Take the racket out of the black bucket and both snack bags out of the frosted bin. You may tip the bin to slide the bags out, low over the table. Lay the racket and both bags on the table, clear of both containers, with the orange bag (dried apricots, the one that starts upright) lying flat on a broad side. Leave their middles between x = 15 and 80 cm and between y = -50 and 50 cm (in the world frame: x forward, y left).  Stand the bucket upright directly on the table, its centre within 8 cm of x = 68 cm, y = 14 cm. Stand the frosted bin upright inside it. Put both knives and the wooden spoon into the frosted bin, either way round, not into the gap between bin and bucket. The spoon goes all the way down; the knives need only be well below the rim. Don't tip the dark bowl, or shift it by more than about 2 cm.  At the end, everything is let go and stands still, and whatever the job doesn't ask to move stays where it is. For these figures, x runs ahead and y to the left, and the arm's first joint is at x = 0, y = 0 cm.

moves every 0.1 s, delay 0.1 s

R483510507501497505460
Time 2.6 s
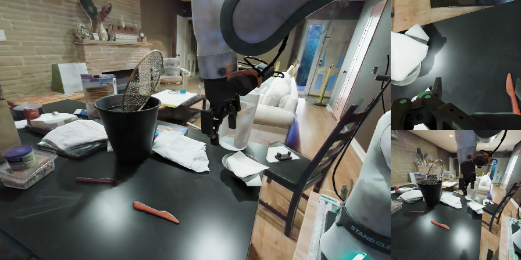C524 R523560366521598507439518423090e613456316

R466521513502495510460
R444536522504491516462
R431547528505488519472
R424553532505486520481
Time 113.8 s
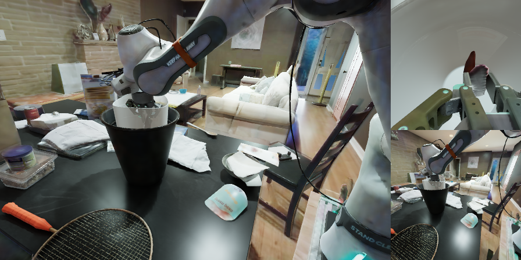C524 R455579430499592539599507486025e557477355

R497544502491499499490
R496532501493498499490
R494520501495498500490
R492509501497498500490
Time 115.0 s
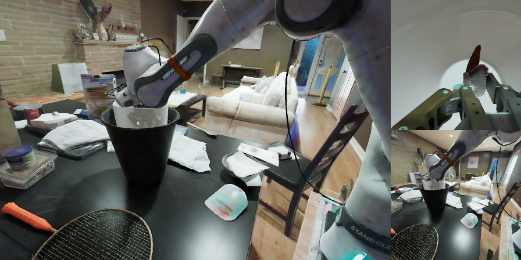C524 R454590430499595532599506487025e553482359

hold
R502498500
R502498500
R502498500
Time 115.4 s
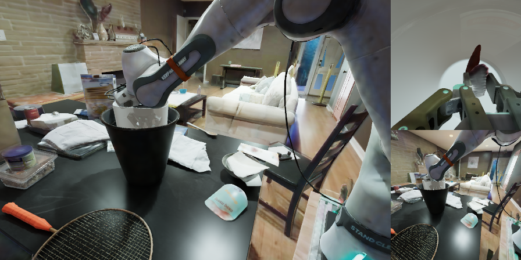C524 R454590430499595532599505487025e553482359

R502499499
R502499499
R502499499
R502499499
R502499499501501500517
R502499499501501500517
R502499499501501500517
R502499499501501500510
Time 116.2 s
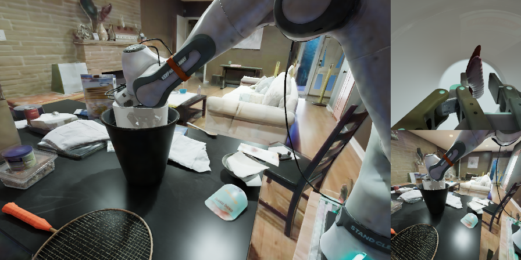C524 R454590430499595532599505487041e553482359

R502499499
R502499499
R502499499
R502499499
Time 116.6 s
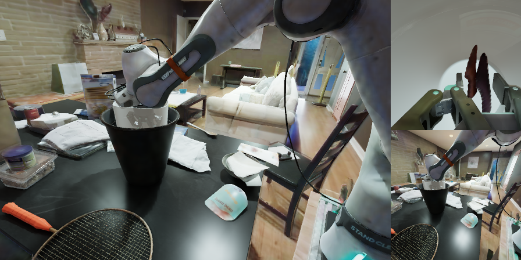C524 R454590430499595532599506487042e553482359

R502499500
R502499500
R501499501
R501499502
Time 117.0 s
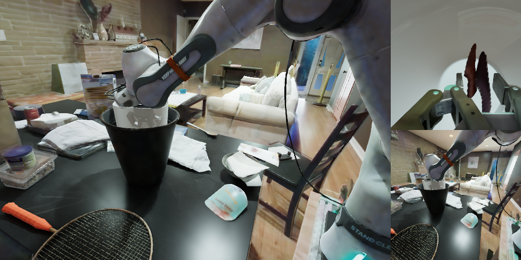C524 R454590430499595532599505486042e553482359

hold
R499484500502500501500
R498468498505500501500
R497451497507501502500
